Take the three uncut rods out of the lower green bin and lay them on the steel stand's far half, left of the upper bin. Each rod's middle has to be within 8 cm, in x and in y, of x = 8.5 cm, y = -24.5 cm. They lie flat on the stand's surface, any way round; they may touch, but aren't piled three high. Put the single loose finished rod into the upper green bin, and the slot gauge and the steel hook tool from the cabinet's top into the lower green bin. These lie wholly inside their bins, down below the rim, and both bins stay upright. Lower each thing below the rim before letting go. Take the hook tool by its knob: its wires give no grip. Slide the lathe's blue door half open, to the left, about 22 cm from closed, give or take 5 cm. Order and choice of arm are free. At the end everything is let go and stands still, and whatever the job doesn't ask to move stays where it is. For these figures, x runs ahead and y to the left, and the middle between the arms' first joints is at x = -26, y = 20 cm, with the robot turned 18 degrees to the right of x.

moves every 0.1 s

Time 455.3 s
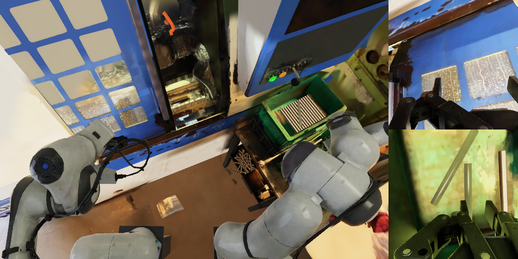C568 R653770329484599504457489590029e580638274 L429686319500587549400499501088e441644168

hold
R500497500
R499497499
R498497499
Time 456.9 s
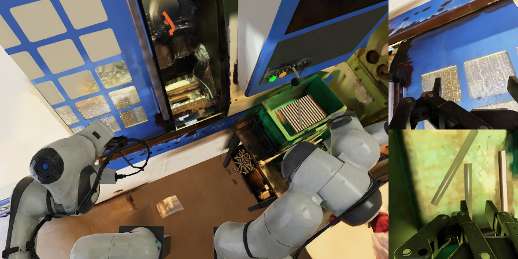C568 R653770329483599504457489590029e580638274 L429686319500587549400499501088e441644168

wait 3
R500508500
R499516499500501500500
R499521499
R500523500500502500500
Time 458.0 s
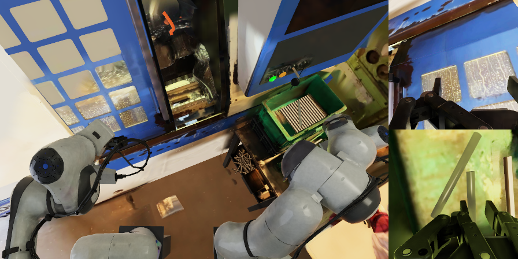C568 R650775328482598504460489591029e581639276 L429686319500587549400499501088e441644168

R506514502
R506513502
R506514502
R506514502
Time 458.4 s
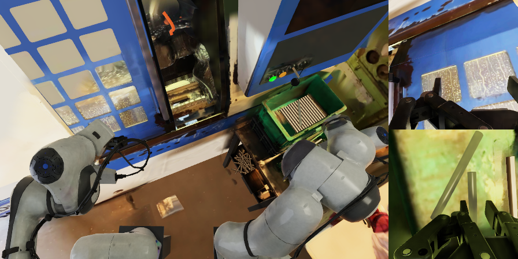C568 R650777328482598504460489591029e581640276 L429686319500587549400499501088e441644168

R507513502
R507512502
R507510503
R507509503
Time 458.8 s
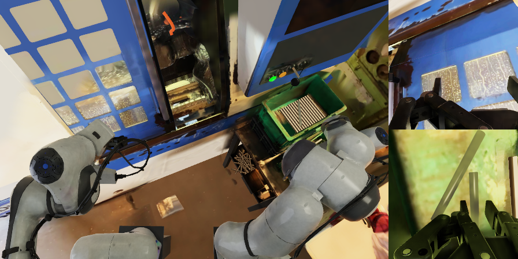C568 R650778328482598504460489591029e581640277 L429686319500587549400499501088e441644168

R507508503
R506508503
R505506503
R504505503
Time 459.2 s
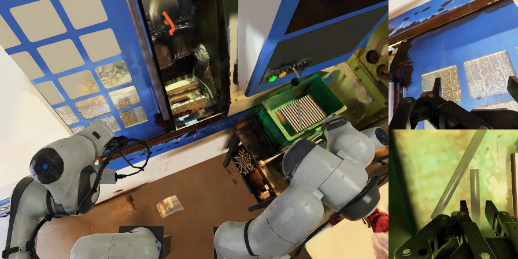C568 R651779328483598505459489591029e582641277 L429686319500587549400499501088e441644168

R503505502
R502505501
R501505500
R501506500499500500471
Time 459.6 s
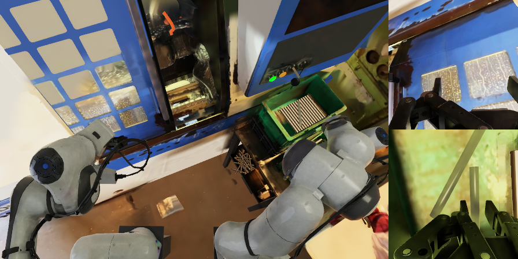C568 R651779329483598505459489591029e582641277 L429686319500587549400499501088e441644168

R501507500499500500471
R500507500499500500472
R499507500499500501488
R499507500499500501489
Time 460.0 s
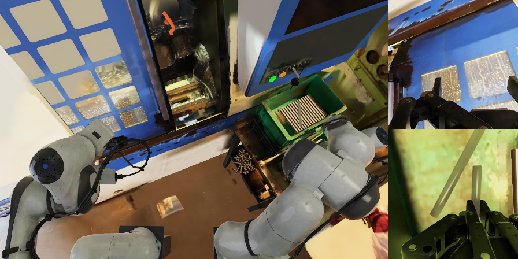C568 R652779329483598505459489591012e582641277 L429686319500587549400499501088e441644168

R499507500499500501489
R499507500
R499507499
R499507499
R498507499
R498507499
R498507499
R498507499
R498507499
R496494498500499500490
R494482497500498499490
R484463494500493497490
R473445491499489495490
R458427485498483493490
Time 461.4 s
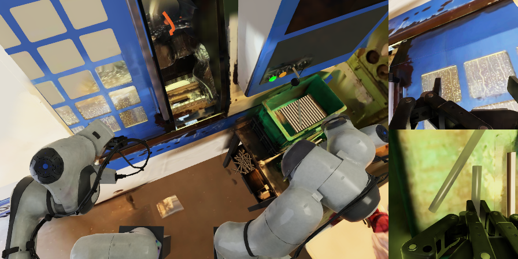C568 R651774329486599504452490587012e579638274 L429686319500587549400499501088e441644168

R445416479498480492490
R435412472497478491490
R429413467497477491490
R425422461497477491490
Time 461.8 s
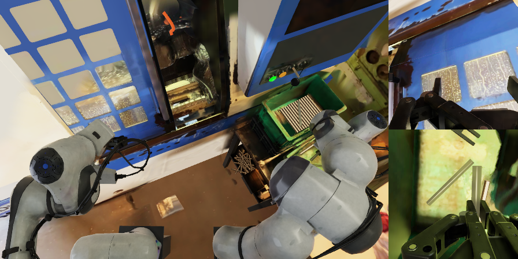C568 R638752326497600498432500573012e566624258 L429686319500587549400499501088e441644168

R423431458497477491490
R420448454498477491490
R416462453498477490490
R411480454498477488490
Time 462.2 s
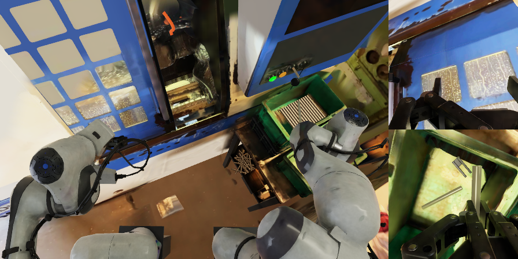C568 R618737317508600495416509553012e555616232 L429686319500587549400499501088e441644168

R407492455498476487490
R411509464498476486490
R418520474498475485490
R433536496497475484490
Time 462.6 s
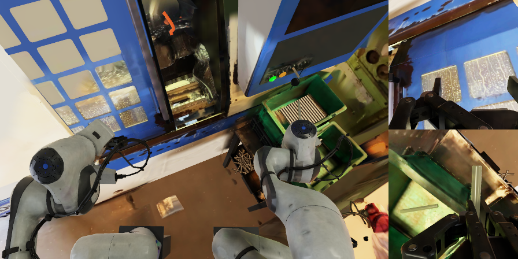C568 R596739309520598494407521532012e547617215 L429686319500587549400499501088e441644168

R445548514496475484490
R461557532494476485490
R472564545492478487490
R484565549491481489490
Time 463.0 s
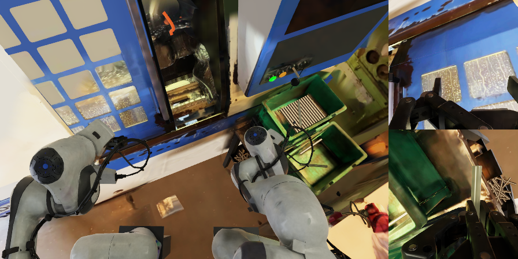C568 R580755315538593498407538502012e546616230 L429686319500587549400499501088e441644168

R493563551492484491490
R501554544494488492490
R506544537496491493490
R509531526498494494490
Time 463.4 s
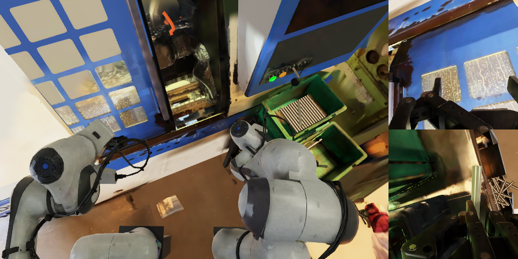C568 R578771326543590496410542487012e552620257 L429686319500587549400499501088e441644168

R509520519500496495490
R509511512501497496490
R509505507502498496490
R510501504503499496490
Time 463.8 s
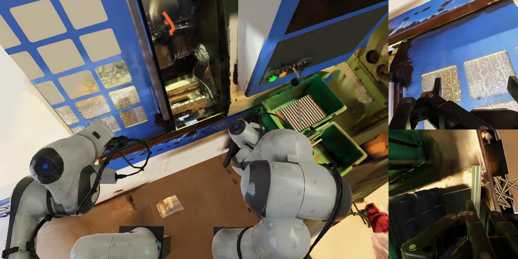C568 R579779331544589495411543483012e555625267 L429686319500587549400499501088e441644168

R510500502503500496490
R509498501503500497490
R508496501503500497490
R508496500503500497490
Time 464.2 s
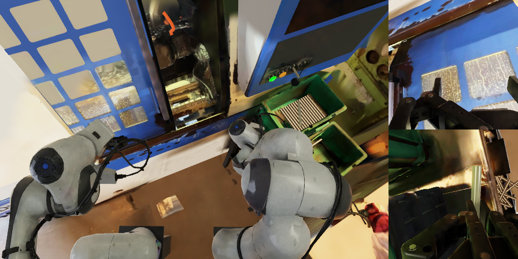C568 R579780331545589496412544482012e555626268 L429686319500587549400499501088e441644168

R507496500503500497490
R507496500503500497490
R507496499502501497490
R507496499502501497490
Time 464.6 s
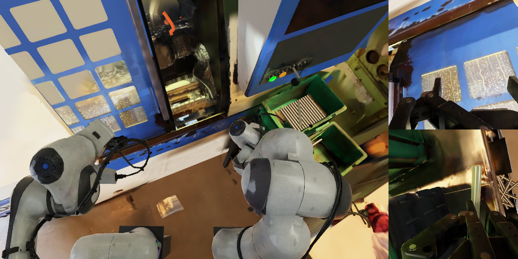C568 R580780331546589496412544483012e555626268 L429686319500587549400499501088e441644168

R505496499502500498490
R502496500
R500496499
R498497499
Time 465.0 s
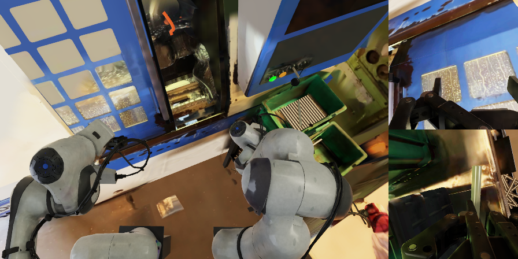C568 R582780331547588497413546484012e555626268 L429686319500587549400499501088e441644168

R498497498
R499497498
R500497498
R501497498
R501497498
R501497498
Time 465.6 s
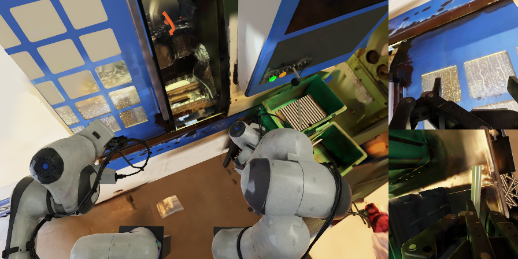C568 R581779331547588498413546484012e555626268 L429686319500587549400499501088e441644168

R500497499
R500498499
hold
hold
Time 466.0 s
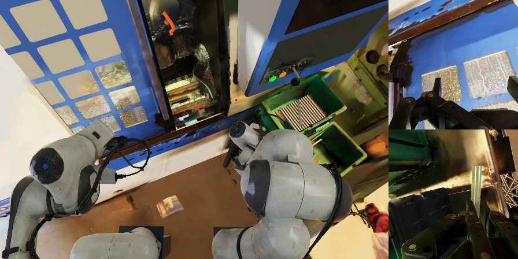C568 R581779331547588498413546484012e555625267 L429686319500587549400499501088e441644168

hold
R500501501500500500514
R500500501500500500510
R501500501500500500510
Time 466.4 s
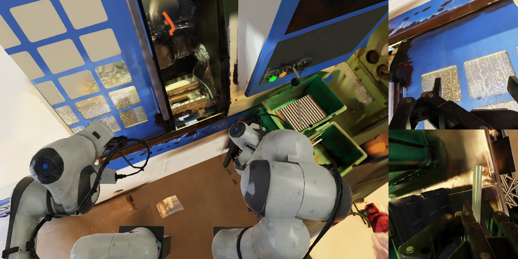C568 R581779331547588498413546484021e554625267 L429686319500587549400499501088e441644168

hold
hold
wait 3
R497491498501502501500
R494481495502504501500
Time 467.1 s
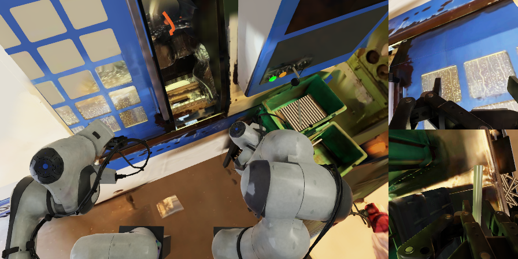C568 R581778331547588498413546484022e554624265 L429686319500587549400499501088e441644168

R495462482506514504500
R495446469510523507500
R503432456513530510500
R513424447515535511500
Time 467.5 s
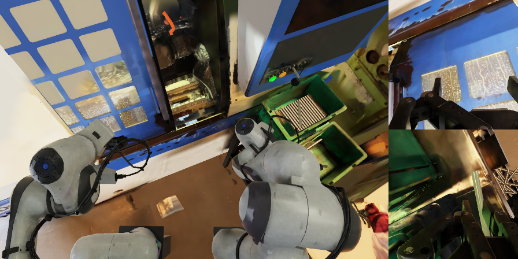C568 R581765326540592497409540510022e551619250 L429686319500587549400499501088e441644168

R525422444516537512507
R532425446516537513507
R540437457515537514507
R546448467515537516500
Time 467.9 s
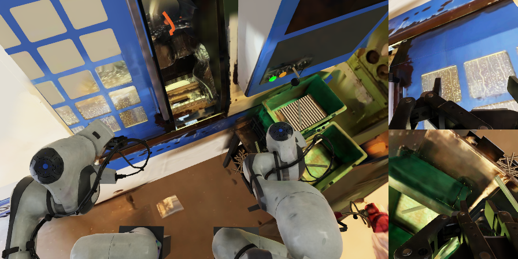C568 R593743313527596499417524551029e546616220 L429686319500587549400499501088e441644168

R555470482512537516500
R562488494510538517500
R569511507506539516500
R574528517502539516500
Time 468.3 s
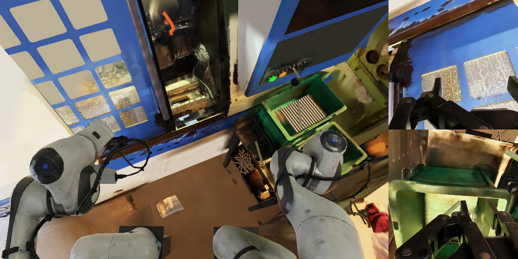C568 R609737308511599505442503581029e548617216 L429686319500587549400499501088e441644168

R575550524499540515500
R575566529497540514500
R568574528495537512500
R561575526494534510500
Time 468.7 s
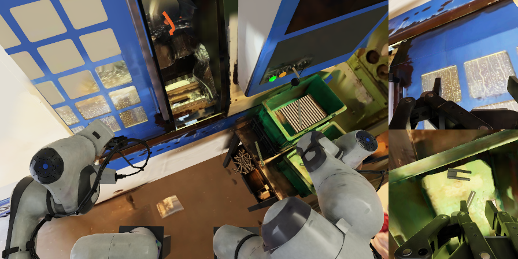C568 R627751313497600503477496597029e560618241 L429686319500587549400499501088e441644168

R552565522495529508500
R544555518496525507500
R535540515498520505500
R528530512499516505500
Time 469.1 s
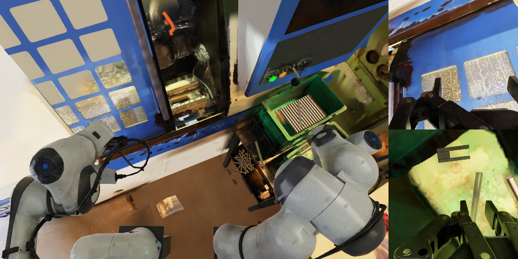C568 R638765316492600500499500600029e570625261 L429686319500587549400499501088e441644168

R516518511500511504500
R508511510501507504500
R502507510501504503500
R499505509501503503500
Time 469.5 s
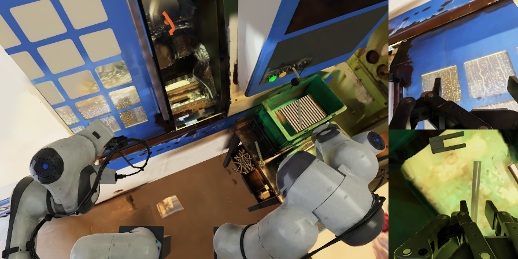C568 R643769316491600501506500600029e573628265 L429686319500587549400499501088e441644168

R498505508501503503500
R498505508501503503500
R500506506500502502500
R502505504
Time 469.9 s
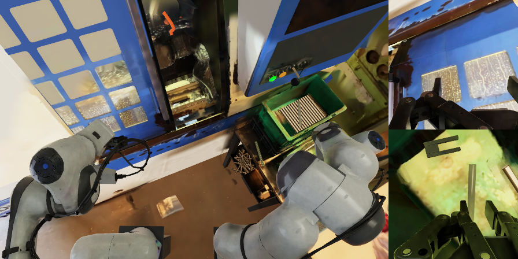C568 R642769318489599502507499600029e573629265 L429686319500587549400499501088e441644168

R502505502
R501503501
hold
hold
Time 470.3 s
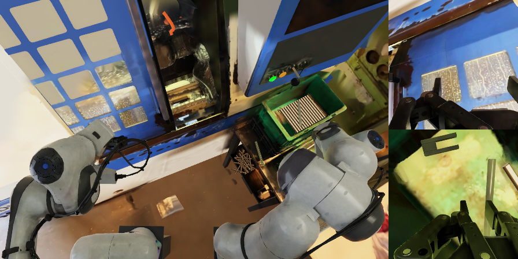C568 R643771319489599501508500600029e574630267 L429686319500587549400499501088e441644168

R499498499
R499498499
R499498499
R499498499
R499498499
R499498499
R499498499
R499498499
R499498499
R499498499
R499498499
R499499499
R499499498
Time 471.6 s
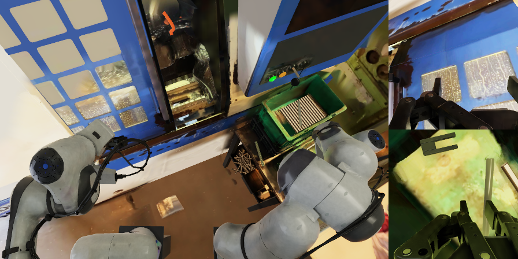C568 R643770319489599501508500600029e574630267 L429686319500587549400499501088e441644168

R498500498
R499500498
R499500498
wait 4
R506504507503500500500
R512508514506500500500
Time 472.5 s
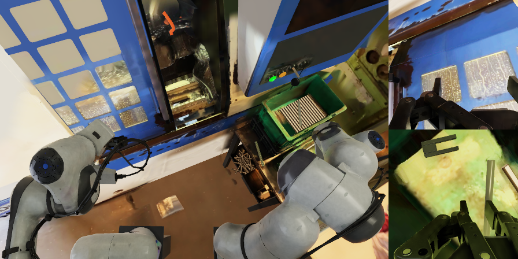C568 R642770319488599502509499600029e574630266 L429686319500587549400499501088e441644168

R516511518508499501500
R521514522509498500500
R519516518506498499500
R516516515504499499500
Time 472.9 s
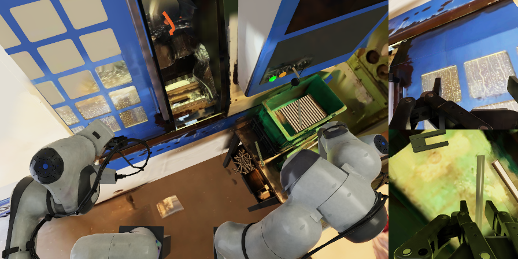C568 R644770321487599509509492599029e576630266 L429686319500587549400499501088e441644168

R510519513
R507522513
R506522512
R507522511
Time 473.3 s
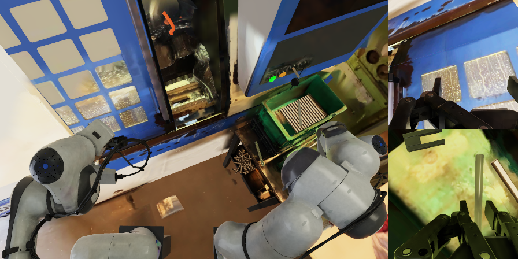C568 R644773323486599510509491599029e577632268 L429686319500587549400499501088e441644168

R508520510
R509519509
R509517509
R509516509
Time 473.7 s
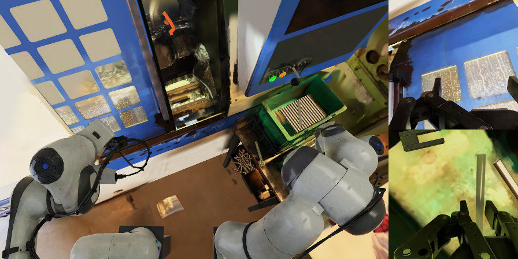C568 R644776323486599510509491599029e578633270 L429686319500587549400499501088e441644168

R508516509
R508516509
R508515508
R509514508
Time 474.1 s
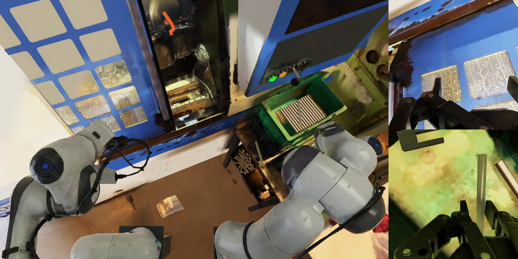C568 R644777323486599510509491599029e579634270 L429686319500587549400499501088e441644168

R509512508
R509511508
R508511508
R508511508
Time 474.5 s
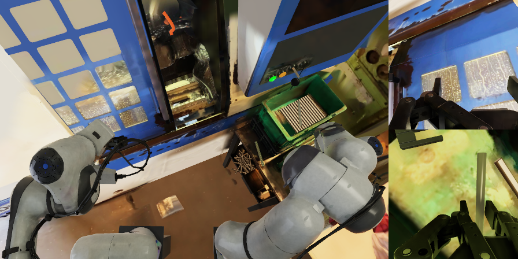C568 R645778323486599510509491599029e579634271 L429686319500587549400499501088e441644168

R507510507
R505508505
R503505503
R501505500
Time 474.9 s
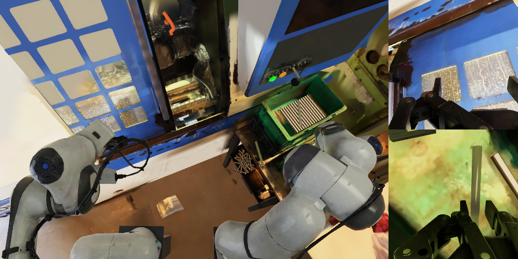C568 R646779326487599511508490599029e580636272 L429686319500587549400499501088e441644168

R499505499
R499505498
R499506498499500499472
R499507498499500499472
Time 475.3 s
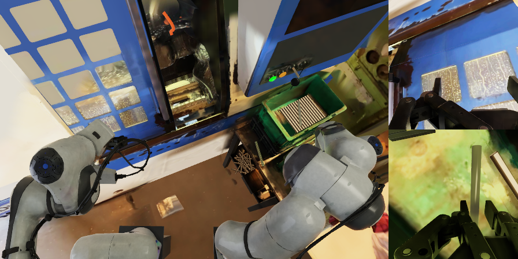C568 R647779326487599511508489599028e580636272 L429686319500587549400499501088e441644168

R499507498499500499472
R497507498499500500489
R497507498499500500489
R497507498499500500489
R497507498
R497507498
R497507498
R497507498
R497507498
R497507498
R497507498
R497507498
R497493498499499500490
R498480497500498499490
R490457497499491498490
R483434497499485496490
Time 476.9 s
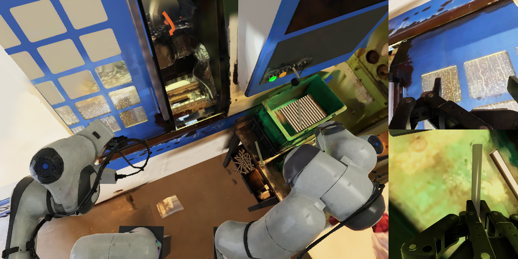C568 R648777326489599511503489599012e579635270 L429686319500587549400499501088e441644168

R469413494498478495490
R455400490498474495490
R441401481497471494490
R433406472497469493490
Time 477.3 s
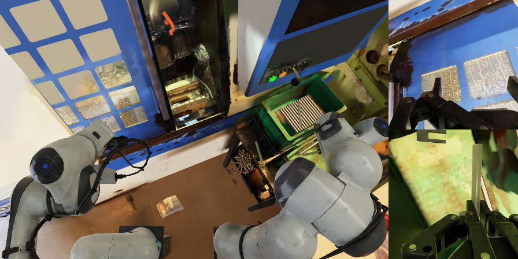C568 R640752328494600506475493596012e568624257 L429686319500587549400499501088e441644168

R426423464497469492490
R423438459498469491490
R414461457497468490490
R407478456497466488490
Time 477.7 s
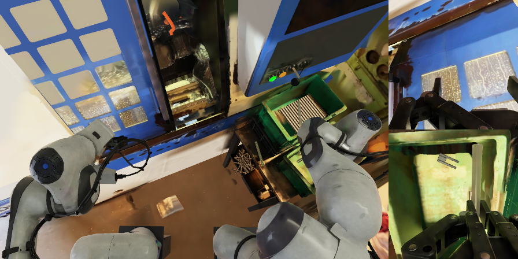C568 R621735321503600502445500583012e555616234 L429686319500587549400499501088e441644168

R403497462495465486490
R404510468495465485490
R414524484495465484490
R424533497494467484490
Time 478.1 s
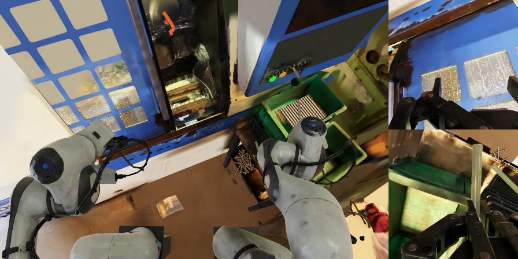C568 R594738315516599499419514557012e545616220 L429686319500587549400499501088e441644168

R439542518492468484490
R450549535491469485490
R462554551489470485490
R470560562488471486490
